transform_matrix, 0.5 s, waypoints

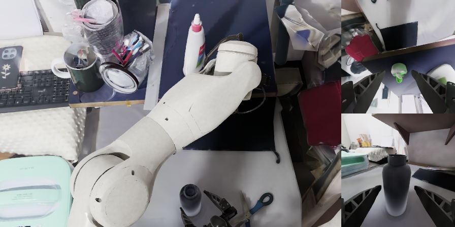R 370 -5 70, 78 59 -20, 60 -80 0, 82. L 591 -107 381, 51 -10 -86, 19 98 -1, 63. Camera -1 4 1276, 48 5 -88, 3 -100 -4
right matrix: 0.156 0.605 0.781 0.370 0.120 -0.797 0.592 -0.005 0.980 0.001 -0.197 0.070; gripper: 0.082
left matrix: -0.842 0.189 0.506 0.591 0.159 0.982 -0.102 -0.107 -0.516 -0.006 -0.856 0.381; gripper: 0.063

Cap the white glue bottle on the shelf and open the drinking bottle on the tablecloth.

right matrix: 0.160 0.605 0.780 0.332 0.121 -0.796 0.593 -0.035 0.980 -0.001 -0.201 0.091
left matrix: -0.841 0.191 0.507 0.565 0.161 0.982 -0.102 -0.101 -0.517 -0.004 -0.856 0.428; gripper: 0.064
